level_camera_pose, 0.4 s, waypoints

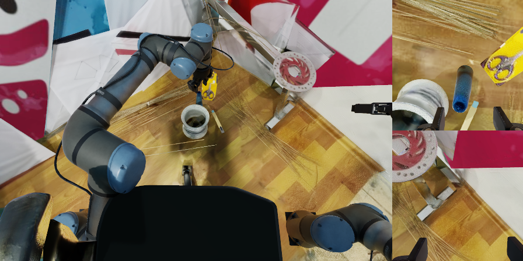R 551 561 303, 2 87 49, 100 -1 -3, 88. L 19 795 545, 0 100 0, 71 0 70, 58. Camera 986, 0 93 37, 100 0 0
R638640326502587549600499497088 L505699386500600500571500570058

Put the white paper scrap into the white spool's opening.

L473696391500600500537500593058
